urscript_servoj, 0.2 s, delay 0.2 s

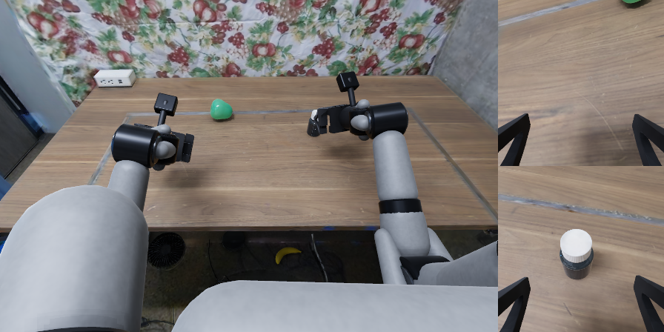R joints -4 2 -1 -117 -12 63 -24, 654 -153 107, 79 23 -56, 27 -96 0, 89. L joints 9 25 10 -141 12 78 -2, 536 288 107, 75 12 -65, -4 -97 -22, 89. Torso joints 680. Base. Camera 64 63 533, 68 3 -73, 3 -100 -1
servoj([-0.0707, 0.0342, -0.0245, -2.0384, -0.2021, 1.0958, -0.4141]) # right
rq_move(2) # right
servoj([0.1499, 0.4345, 0.1745, -2.4677, 0.2080, 1.3611, -0.0267]) # left
rq_move(2) # left
set_torso([0.680])
set_base([0.000, 0.000, 0.0000])

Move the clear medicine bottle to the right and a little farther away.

halt
